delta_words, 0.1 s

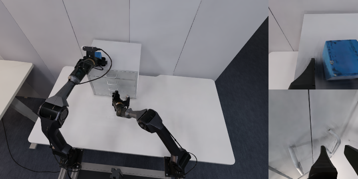R -131 967 580, -35 45 82, -6 87 -50, 42. L -221 677 681, 7 56 82, 100 0 -8, 82. Camera 1034, 2 83 56, 100 -2 0

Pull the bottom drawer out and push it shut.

R left 2 down 5 away 7 tipaway 0 close 1 L left 2 down 30 near 2 tipnear 4 ccw 1 open 1
